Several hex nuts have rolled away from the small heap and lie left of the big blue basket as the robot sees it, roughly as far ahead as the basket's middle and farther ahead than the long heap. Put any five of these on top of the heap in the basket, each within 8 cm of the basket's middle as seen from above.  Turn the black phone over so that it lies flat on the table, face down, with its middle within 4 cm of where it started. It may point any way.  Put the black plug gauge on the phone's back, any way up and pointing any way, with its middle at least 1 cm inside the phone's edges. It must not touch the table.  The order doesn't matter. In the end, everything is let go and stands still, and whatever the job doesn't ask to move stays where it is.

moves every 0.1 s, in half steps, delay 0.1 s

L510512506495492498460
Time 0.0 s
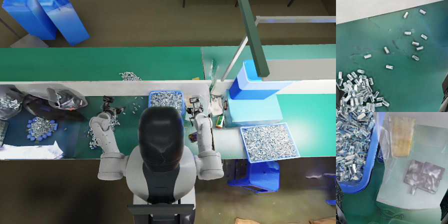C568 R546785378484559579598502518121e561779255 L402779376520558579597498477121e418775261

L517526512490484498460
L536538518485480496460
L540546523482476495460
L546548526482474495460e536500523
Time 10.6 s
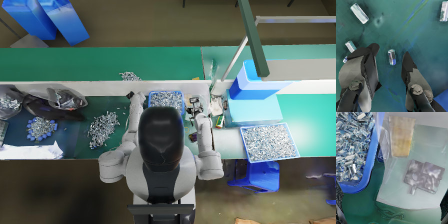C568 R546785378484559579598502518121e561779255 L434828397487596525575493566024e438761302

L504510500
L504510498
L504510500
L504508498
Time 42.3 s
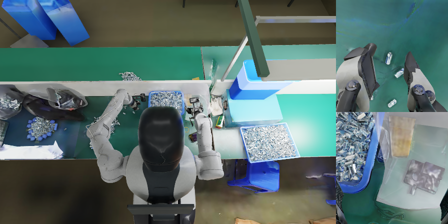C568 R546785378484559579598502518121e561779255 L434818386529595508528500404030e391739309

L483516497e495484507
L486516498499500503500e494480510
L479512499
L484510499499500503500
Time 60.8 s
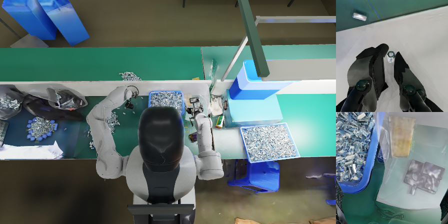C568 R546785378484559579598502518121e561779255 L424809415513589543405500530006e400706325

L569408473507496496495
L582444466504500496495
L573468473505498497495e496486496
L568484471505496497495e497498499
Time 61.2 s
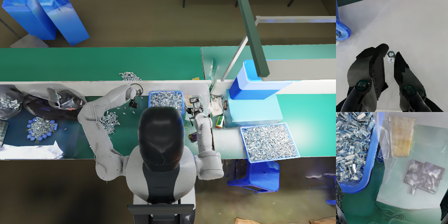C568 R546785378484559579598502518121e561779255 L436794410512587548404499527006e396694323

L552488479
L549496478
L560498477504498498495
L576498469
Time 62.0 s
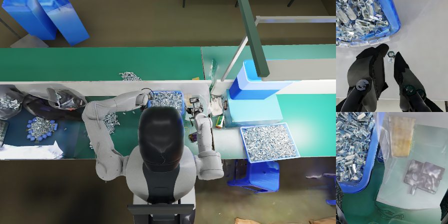C568 R546785378484559579598502518121e561779255 L458793401512584553403499523006e401695325

L555504475
L550504475502500499495
L560502473
L578504464501500497495
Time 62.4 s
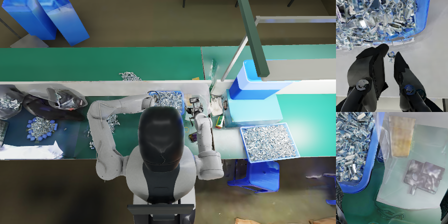C568 R546785378484559579598502518121e561779255 L469793396511583555402499521006e406697327

L553502476
L553504476501500497495
L559502475504496498495
L571504467e553504512
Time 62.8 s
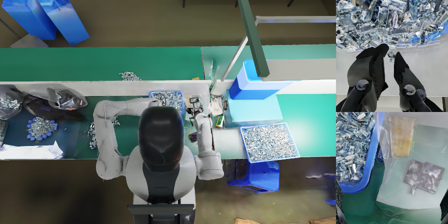C568 R546785378484559579598502518121e561779255 L481794392511582557402499520006e412701329

L552504474e545490509
L538504486503500501495
L535508489504498500495
L538514481
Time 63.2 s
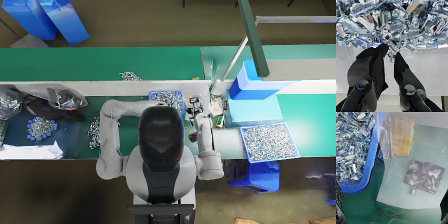C568 R546785378484559579598502518121e561779255 L491795387511581558402500519006e420702331

L530512485501498497495e538492504
L524508490e538482501
L515502495
L506506499
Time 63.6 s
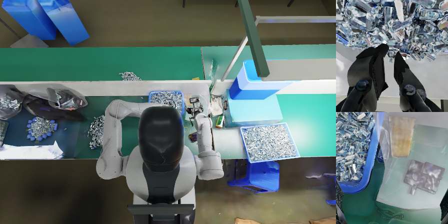C568 R546785378484559579598502518121e561779255 L497797384512580559402501518006e427702331

L502512499
L499516498e524484499
L499516498500498500495e530478498
L497508504
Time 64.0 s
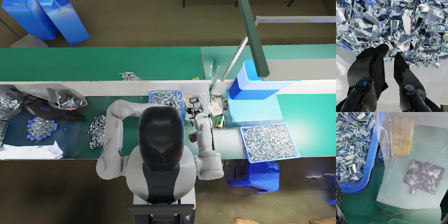C568 R546785378484559579598502518121e561779255 L498800383512580559402502518006e430702331

L497504504
hold
hold
hold
R500504491500490500475 L500500500500500500515
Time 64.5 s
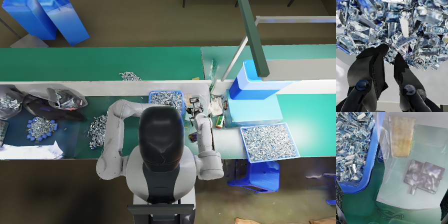C568 R546785378484559579598502518121e561779254 L498801384511580559402501517006e431701331

R501508484500480500475 L500500500500500500515
R510512475500472500485 L500484500504502494511
R512516470502466499500 L502470499506504486500e486464498
R517520467501466497500 L502452495507506479500e467456496
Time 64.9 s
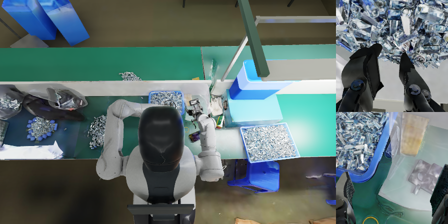C568 R544786374469558576593503536097e566777252 L498799384515578560402505519019e429700331

R516522465499466498500 L500440491511508477500
R515520468500464500500 L506440481511508472500
R515522468499464498500 L513442471510508471500
R517522467499466498500 L514444466510508471500
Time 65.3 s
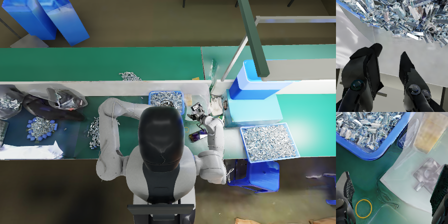C568 R545789367449557564579503561097e577774249 L500788381533569565406521525019e420694330

R513522467500464500500 L515446463510508471500
R513522467499464498500 L518452460510510471500
R514522469499464498500e577454511 L517458458510510471500
R512520470502464499500e580448516 L513468462506506477500
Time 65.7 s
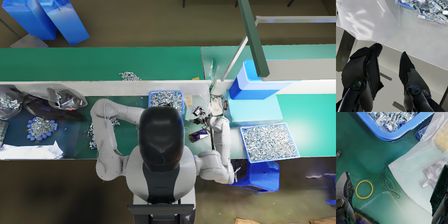C568 R546793359433556549560503580097e588768250 L505777374551554567414539534019e411694328

R514528464498462496500 L509478469505504482500
R511528463498462496500 L505486484504504489500
R517530463498462492500e619356560 L499498494
R522536454497462481500e585374559
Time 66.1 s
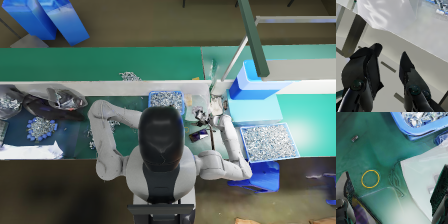C568 R545796353421553530536501593097e606752256 L507773369559545567420547538019e407696327

R523538453497466472500
R514530457501468475500
R510526457502466477500
R510526457500466478500e515444539
